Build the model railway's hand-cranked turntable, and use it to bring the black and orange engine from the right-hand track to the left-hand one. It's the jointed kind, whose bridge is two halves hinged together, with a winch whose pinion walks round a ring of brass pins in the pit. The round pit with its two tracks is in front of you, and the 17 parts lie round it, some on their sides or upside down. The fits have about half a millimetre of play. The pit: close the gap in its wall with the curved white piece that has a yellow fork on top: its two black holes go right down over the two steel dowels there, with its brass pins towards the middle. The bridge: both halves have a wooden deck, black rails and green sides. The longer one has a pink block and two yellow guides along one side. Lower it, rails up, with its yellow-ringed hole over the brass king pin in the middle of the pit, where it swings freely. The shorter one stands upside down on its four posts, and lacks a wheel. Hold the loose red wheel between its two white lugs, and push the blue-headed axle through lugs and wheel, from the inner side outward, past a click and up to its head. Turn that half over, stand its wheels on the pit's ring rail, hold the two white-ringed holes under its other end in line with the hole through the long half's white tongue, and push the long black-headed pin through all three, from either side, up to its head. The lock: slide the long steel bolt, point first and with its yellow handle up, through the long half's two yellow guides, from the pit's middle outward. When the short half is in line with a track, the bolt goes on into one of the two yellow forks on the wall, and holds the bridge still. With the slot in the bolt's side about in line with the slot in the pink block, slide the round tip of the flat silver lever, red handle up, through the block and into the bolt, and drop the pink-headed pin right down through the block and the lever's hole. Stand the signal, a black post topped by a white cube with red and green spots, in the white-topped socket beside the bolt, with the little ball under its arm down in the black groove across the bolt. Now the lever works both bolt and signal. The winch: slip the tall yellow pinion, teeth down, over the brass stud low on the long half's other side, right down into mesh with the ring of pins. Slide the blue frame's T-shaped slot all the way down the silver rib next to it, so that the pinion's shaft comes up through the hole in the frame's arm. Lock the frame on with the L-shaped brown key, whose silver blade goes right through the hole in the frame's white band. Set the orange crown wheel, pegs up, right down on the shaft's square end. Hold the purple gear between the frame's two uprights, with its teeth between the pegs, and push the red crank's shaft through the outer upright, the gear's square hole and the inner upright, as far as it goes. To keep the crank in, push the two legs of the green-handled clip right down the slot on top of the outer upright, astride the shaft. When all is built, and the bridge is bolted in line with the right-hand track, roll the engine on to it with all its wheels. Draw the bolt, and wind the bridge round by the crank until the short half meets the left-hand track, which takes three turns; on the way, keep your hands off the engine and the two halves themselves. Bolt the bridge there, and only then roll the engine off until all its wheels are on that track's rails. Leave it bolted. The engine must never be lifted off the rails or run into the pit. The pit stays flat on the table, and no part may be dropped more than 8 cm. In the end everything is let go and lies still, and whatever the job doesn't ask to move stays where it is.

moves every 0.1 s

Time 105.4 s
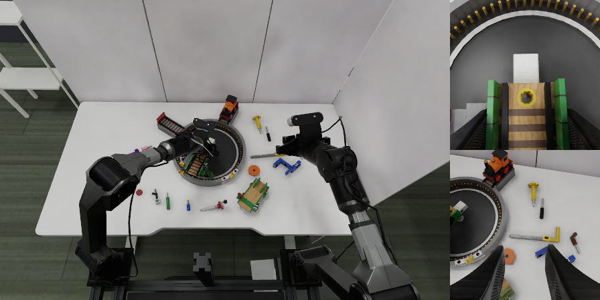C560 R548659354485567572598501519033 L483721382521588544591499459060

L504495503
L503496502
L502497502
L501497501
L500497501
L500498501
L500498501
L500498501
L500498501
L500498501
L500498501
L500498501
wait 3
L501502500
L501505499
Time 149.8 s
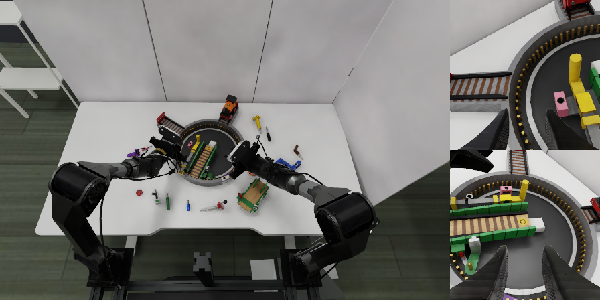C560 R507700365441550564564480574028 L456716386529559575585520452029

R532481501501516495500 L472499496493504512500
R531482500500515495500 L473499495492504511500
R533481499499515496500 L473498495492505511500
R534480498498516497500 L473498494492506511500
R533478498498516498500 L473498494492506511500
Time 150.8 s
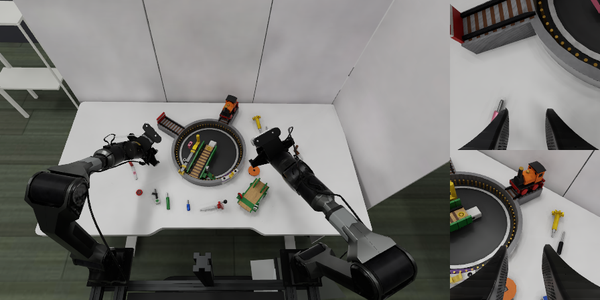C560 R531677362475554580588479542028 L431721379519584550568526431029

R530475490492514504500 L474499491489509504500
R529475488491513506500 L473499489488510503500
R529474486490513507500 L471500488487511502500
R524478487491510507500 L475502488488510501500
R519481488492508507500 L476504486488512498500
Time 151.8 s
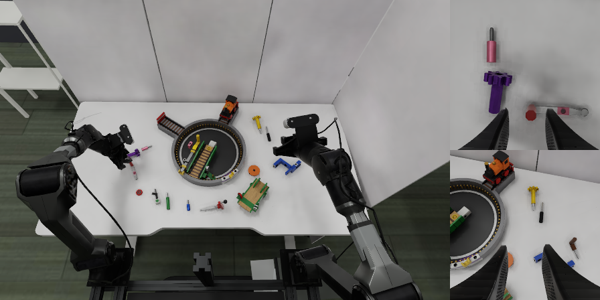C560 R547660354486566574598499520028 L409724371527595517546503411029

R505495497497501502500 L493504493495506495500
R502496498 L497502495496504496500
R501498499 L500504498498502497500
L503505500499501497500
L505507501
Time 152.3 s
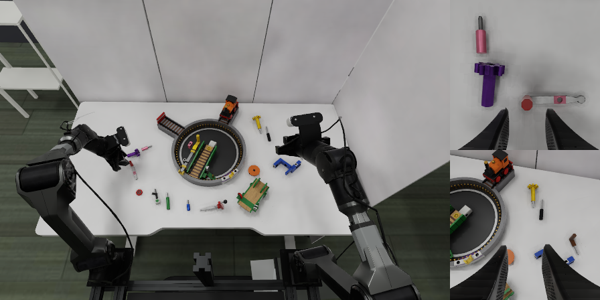C560 R548659353485567573598500520028 L407726369530594512542498409029

L505508501
L504506501
L503504501
L502502501
L503502500
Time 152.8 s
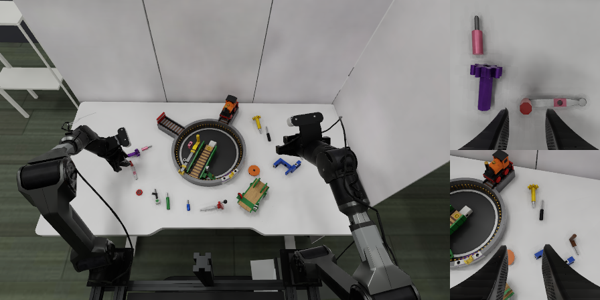C560 R548659353485567573598500520028 L408727369531594511542497409029

L503501500
L503501500
L502501500
hold
hold
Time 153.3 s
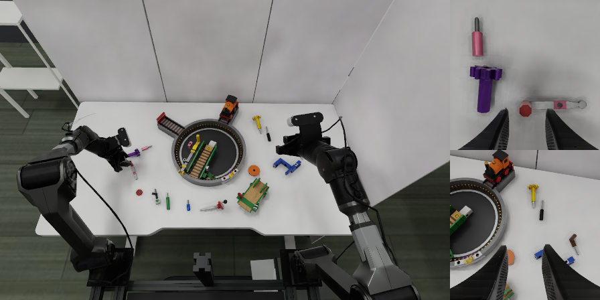C560 R548659353485567573598500520028 L408728369532594512542497409029

hold
hold
L501506501
L501510502
L502513502
L502509501
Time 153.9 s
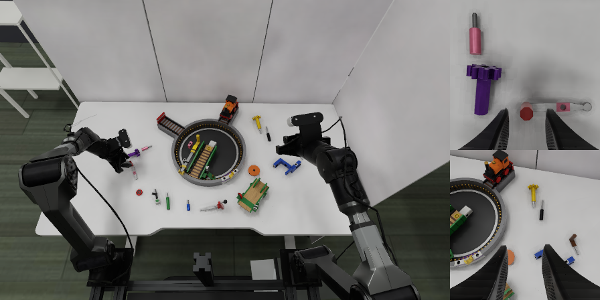C560 R548659353485567573598500520028 L408731370532594512543497410029

L503507501
L503506502
L504508502
L504508502
L504507501
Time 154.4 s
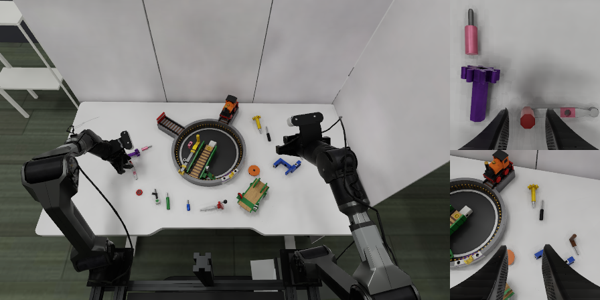C560 R548659353485567573598500520028 L409734370532594512543497410029

L503505501
L502503500
L502501500
L502501500
L502500500
L502500500
hold
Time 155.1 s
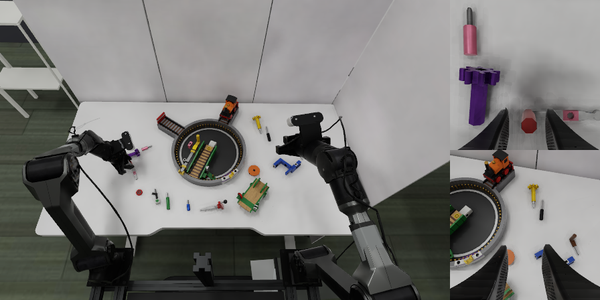C560 R548659353485567573598500520028 L409735370532594512543497410029

hold
hold
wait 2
L500500500500500500471
L500500500500500500471
L500500500500500500485
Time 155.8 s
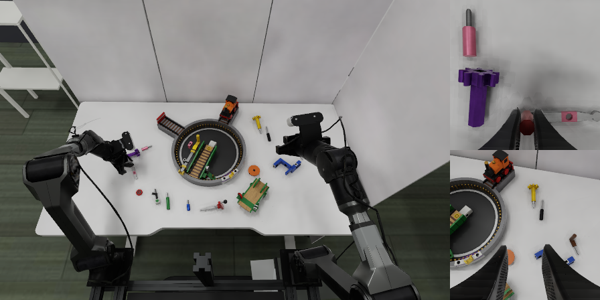C560 R548659353485567573598500520028 L409735370532594512543497410010

L500500500500500500491
L500500500500500500491
L500500500500500500491
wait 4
R491506502500496496532 L500490500
R482511504501492491532 L500480500
R475515505502489488518 L508471508501498501491
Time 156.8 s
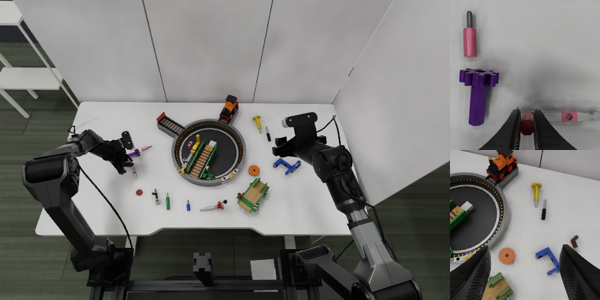C560 R544660354484568572597496525058 L409733370532594512543497410010

R473517507503488486500 L516465517502496502491
R477516506502490488500 L517470518502496502491
R478514506503490488500 L521476521501494501491
R477514505504490489500 L524480523500492501491
R476514505504489489500 L527482526500491501491
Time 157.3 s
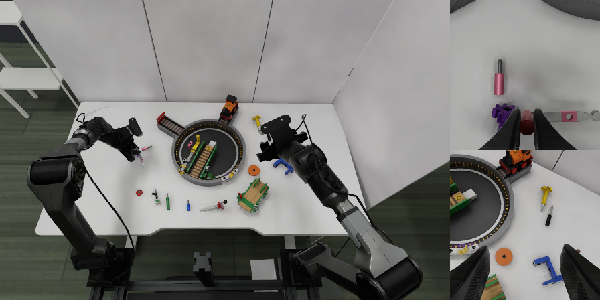C560 R535666356485569571589479539059 L418723379529594517550500413010

R475515505504489489500 L529486527499490501491
R474515505505489488500 L530490527499489500491
R474514504505489489500 L529491526499488500491
R473514504505488489500 L530493526499487500491
R472514503505488489500 L531494526499486500491
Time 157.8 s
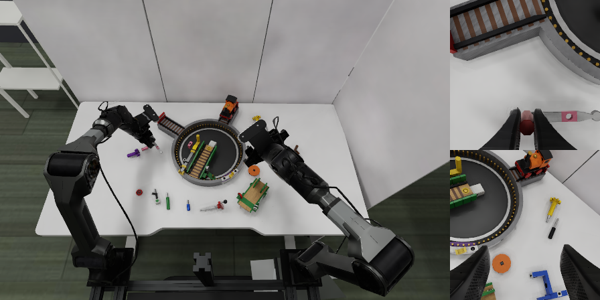C560 R524671358485568572578463551059 L432720391527594521562500422010

R472514503506488489500 L530494526499486499491
R469515502506487489500 L531496525500486499491
R465516502507485489500 L532498526500486498491
R470514501506487491500 L525499520500488499491
R468515500507486490500 L520502515500490499491
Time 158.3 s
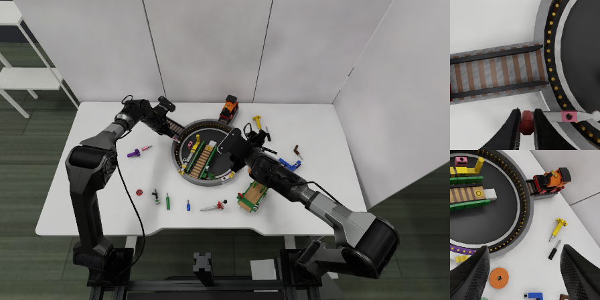C560 R512677360482565574561449560059 L446721400525594525575498434010

R464516500507485489500 L517505511499491500491
R470514499506487492500 L511504509500494500491
R468514498506487492500 L509504504500496500491
R464514497507485492500 L507503499
R468513497506487493500 L506501499
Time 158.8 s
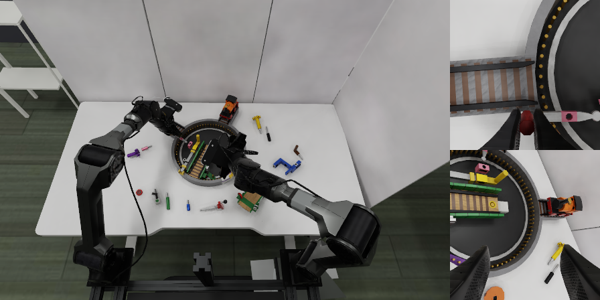C560 R500683360477562575542437565059 L451724401524594524579495439010

R465513496506486493500 L503500501
R462513495507485493500 L500498503
R465511496506486494500 L498496504
R463510495506485495500 L498497504
R464510494506486495500 L498497504
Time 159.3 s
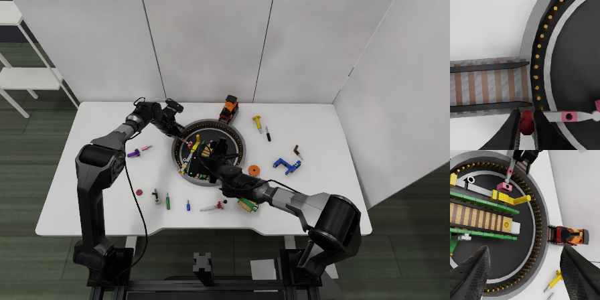C560 R487690359470560574522429567059 L452724400524594524579496439010

R465510493506486496500 L498497503
R476506494504490498500 L499497502
R479504495503491499500 L499497501
R481503495503492499500 L499498501
R480503494503492499500 L500498501
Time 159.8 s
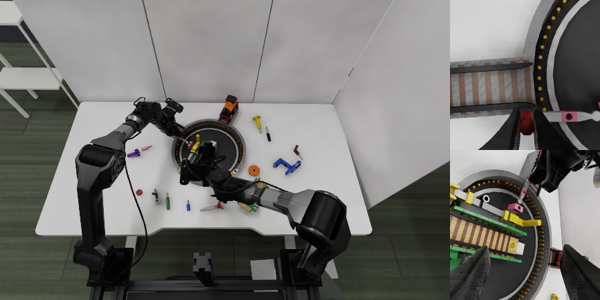C560 R479694358464558573510425565059 L452724401523594525579497439010

R482503494503493499500 L500498501
R486501495502495500500 L500498500
R488501495502496500500
R488501495501496500500
R488501495501495500500
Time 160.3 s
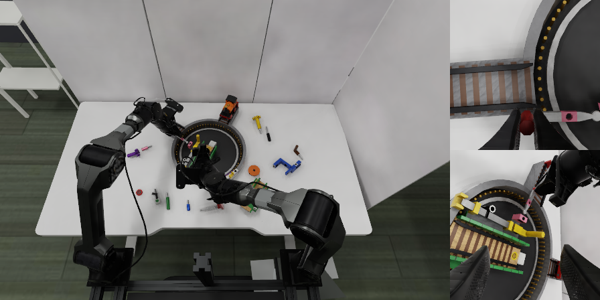C560 R475696357461558572505424564059 L452724401523594525579497439010

R488501495502495500500
R489500495502495500500
R491499496501496500500
R493498496
R495498496
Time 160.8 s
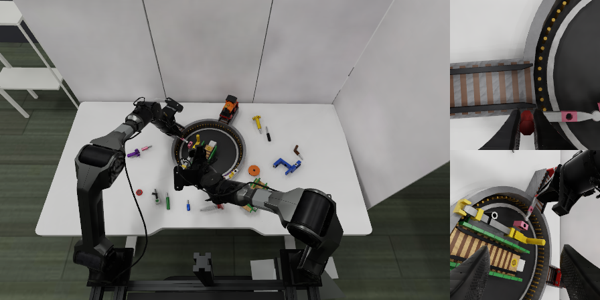C560 R473696357459557571502423563059 L452724401523594525579497439010

R496499496
R496499496
R496499496
R497499497
R498499498
hold
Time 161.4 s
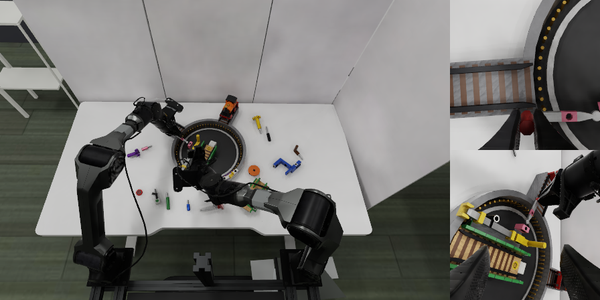C560 R472696356458557570501423563059 L452724401523594525579497439010

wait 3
L502500499
L503500498
L503500498
L503500498
L503500499
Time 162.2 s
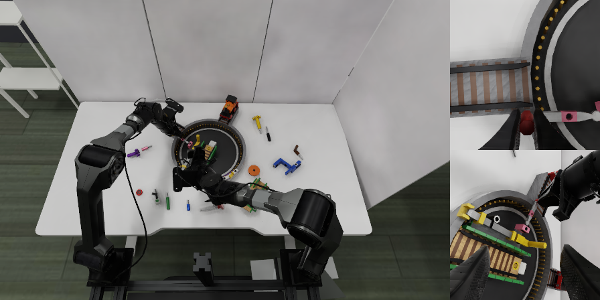C560 R472696356458557570501423564059 L452724400523594525580497439010

L502500499
L502500499
L502500499
L502500499
hold
L502500498
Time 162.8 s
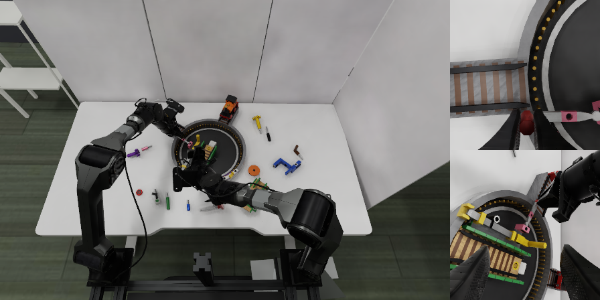C560 R471696356458557570501423564059 L453724400523594525579497439010

L503500498
L504501497
L505500497
L504500498
L502500499
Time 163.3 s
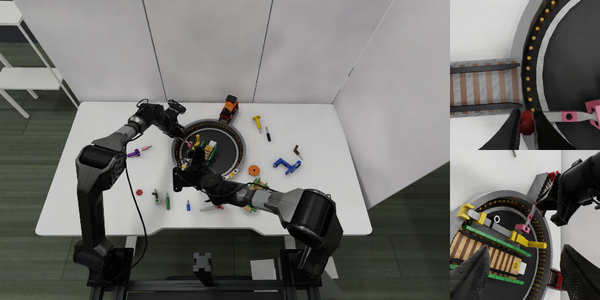C560 R471696356458557570501423564059 L454724399523594525579497439010

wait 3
L502500498
L505500497
L505500497
L505500496
L505500496
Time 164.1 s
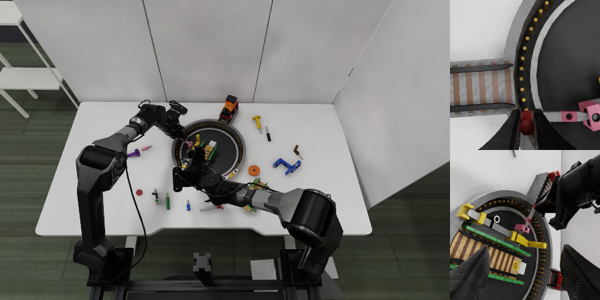C560 R471696356458557570501423564059 L456724398523594525579497439010

L504500497
L504500498
L502500499
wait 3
L501500499
hold
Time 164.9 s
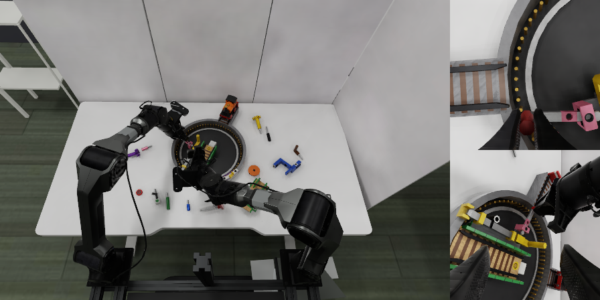C560 R471696356458557570501423564059 L457724397523594525579497439010

L502500499
hold
L502500499
L502500499
L502500498
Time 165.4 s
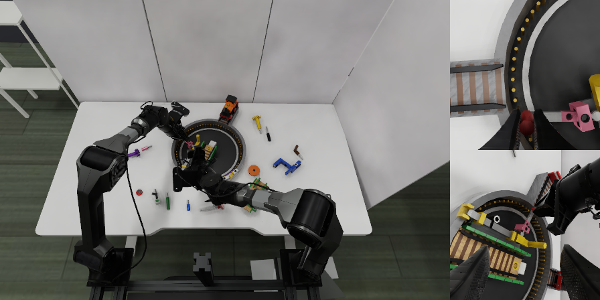C560 R471696356458557570501423564059 L458724397523594525579497439010

L502500498
L503500497
L504500497
L503500498
hold
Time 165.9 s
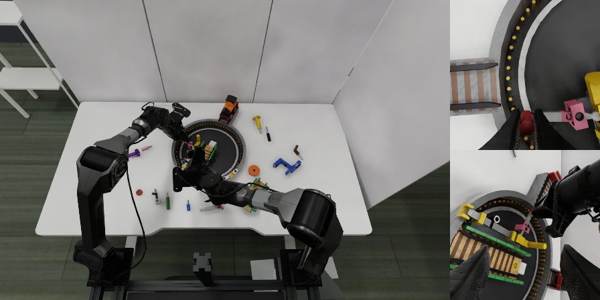C560 R471696356458557570501423564059 L458724396523594525579497439010

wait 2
L503499499
L505500497
L505500497
L503500498
hold
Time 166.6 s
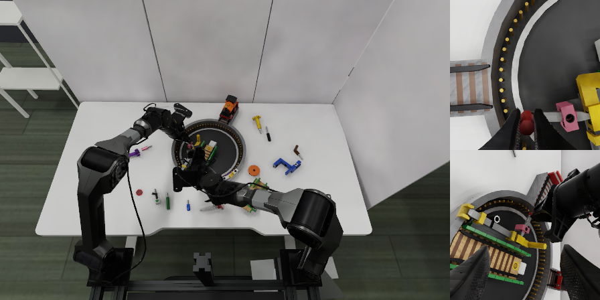C560 R471696356458557570501423564059 L460724395523594525579497439010

hold
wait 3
L500500500500500500514
L499500500500500500514
L500500500500500500511
hold
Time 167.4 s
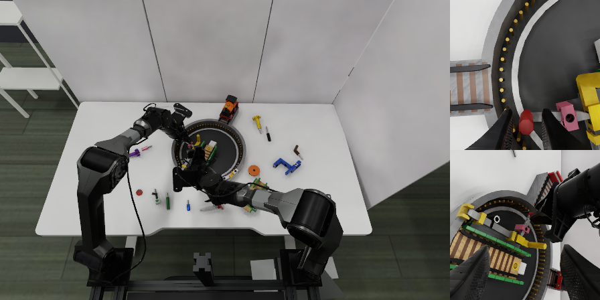C560 R471696356458557570501423564059 L460724395523594526579497439023

hold
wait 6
R510495503499504502500 L498489498
R519490505498508503500 L496478496
R531486507495513505500 L492472494498496499500
R540486508493516506500 L489472493496491497500
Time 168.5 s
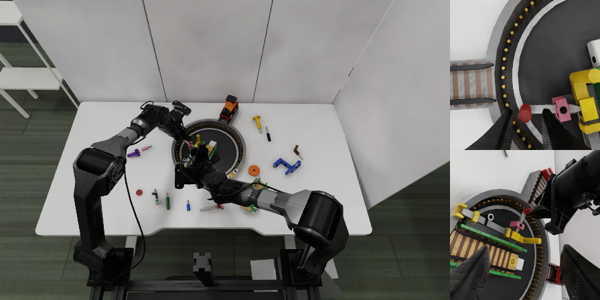C560 R475691356459556572510425565059 L460718394524594526580496440023

R540490508494515505500 L488478494496489497500
R542490507494516505500 L487488496495486496506
R543490506493517505500 L487496497494483495506
R538492505493515504500 L489500498494485495500
R540492504493515505500 L489502497493484495500
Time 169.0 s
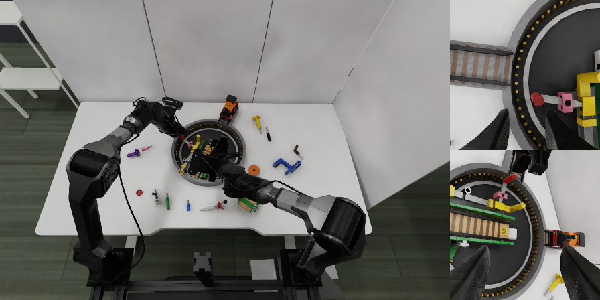C560 R489684359468558575530431566059 L455714394523594526590490457029

R542491502492516507500 L488503496492482494500
R536494501493513506500 L490503495493484494500
R538493500492514506500 L490504495493483494500
R541492500492515507500 L489504495492482493500
R534495499493513506500 L492503496493485494500
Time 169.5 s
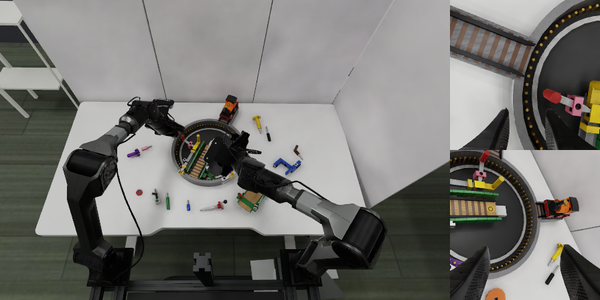C560 R503678360476561576550441563059 L451715394523594525596482479029

R535494498492514507500 L491503496493483494500
R538493497491515509500 L489504495492481494500
R531496497493511507500 L491503495493485495500
R532493496493512508500 L491503495493484494500
R535492495492514510500 L489504495492481493500
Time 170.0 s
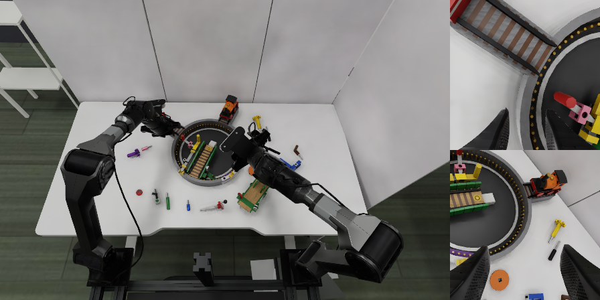C560 R516673359481564575568453557059 L447716394524594524597475502029

R541490494491516513500 L487505494491477492500
R542487494491517515500 L486505495491475492500
R540486493492516515500 L487504495491475492500
R538484493493516516500 L487504495491476492500
R536483492494516517500 L487504495491476492500
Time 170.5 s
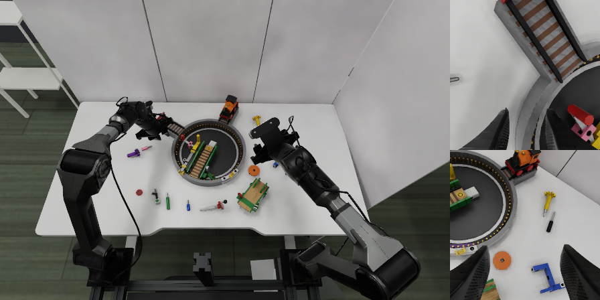C560 R533667357485568572588475541059 L442718394524594523588469536029

R535482492495516517500 L487504494491476492500
R532482492496514516500 L487504494490476492500
R529483493497513516500 L487504494490475492500
R523485494498511513500 L487504494490475492500
R518487495498509511500 L488505494491476492500
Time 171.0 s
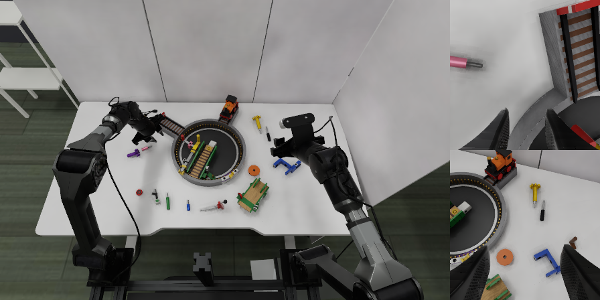C560 R546661354486567573597496522059 L436719393525594522568467566029

R510492497499505507500 L488506494491476492500
R505496498500502504500 L488506494490476492500
R500498499 L488505495490475492500
L488505494490475492500
L488507494490476492500
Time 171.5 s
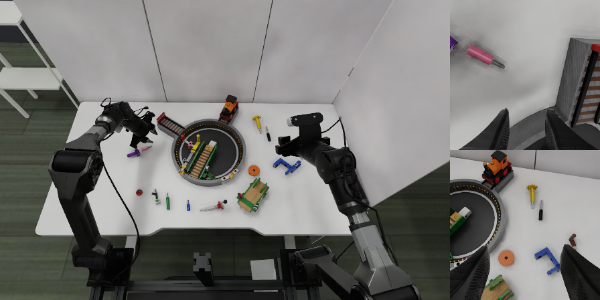C560 R548659354486566573598501519059 L430720394526594522539469587029

L488508493490476492500
L488508493490476492500
L488508493489476492500
L488508493489476492500
L489509493489476492500
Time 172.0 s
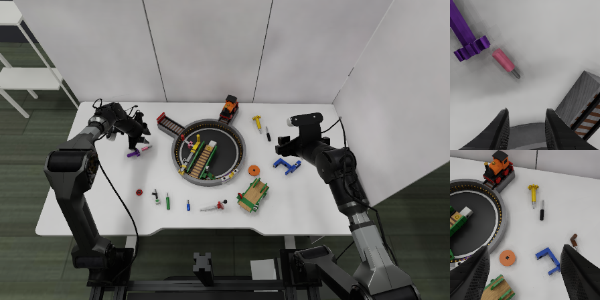C560 R548659354485566573598501519059 L424721393526594522506476597029

L489510492489476492500
L489511492489476491500
L489511492489476491500
L489511492489475491500
L490512493489476492500
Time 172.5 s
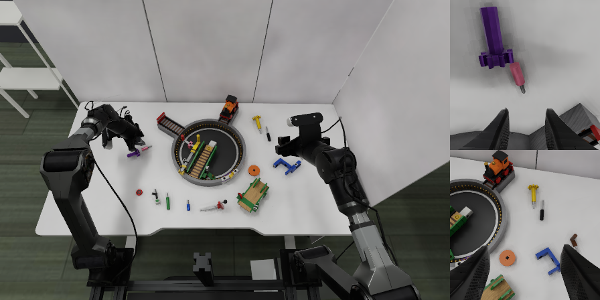C560 R548659354485566573598501519059 L418723392528594522471486595029

L492513493489479493500
L495513494491484494500
L498513495493490495500
L501513495495495496500
L502514496496497497500
